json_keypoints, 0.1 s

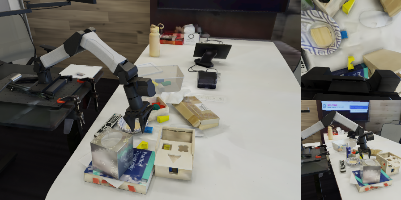R 514 -208 109, 24 0 -97, 93 -30 23, 47. Camera 704 -1005 726, -14 85 -50, 99 16 0
{"arm": {"points": [485.4, -208.5, 225.7, 482.9, -197.9, 101.6, 545.1, -217.9, 116.7]}}

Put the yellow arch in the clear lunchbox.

{"arm": {"points": [489.7, -210.8, 207.5, 488.0, -200.7, 83.4, 549.1, -221.3, 98.6]}}
